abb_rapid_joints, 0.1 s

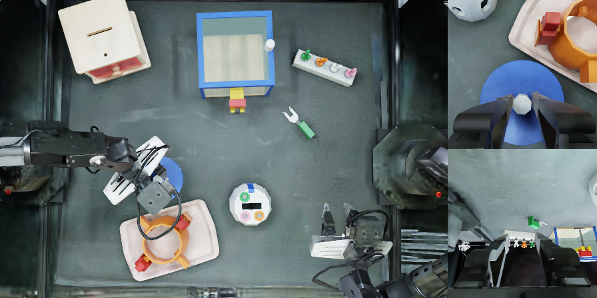R joints 49 4 32 -30 92 149, -90 -251 115, 73 2 -68, -1 100 2, 34. L joints 5 -9 42 -29 42 66, -35 138 98, -31 -33 -89, -74 68 0, 20. Camera 0 -2 870, 5 0 -100, 1 -100 0
T_ROB_R: MoveAbsJ [49.1,3.9,31.9,-29.5,91.7,149.4], vmax, fine, tool0;
T_ROB_R: g_MoveTo 34.0;
T_ROB_L: MoveAbsJ [5.3,-8.7,41.6,-28.9,42.2,66.1], vmax, fine, tool0;
T_ROB_L: g_MoveTo 19.8;

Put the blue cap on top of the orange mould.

T_ROB_R: g_MoveTo 34.5;
T_ROB_L: MoveAbsJ [-7.4,-17.4,40.0,-21.7,46.0,47.5], vmax, fine, tool0;
T_ROB_L: g_MoveTo 0.0;
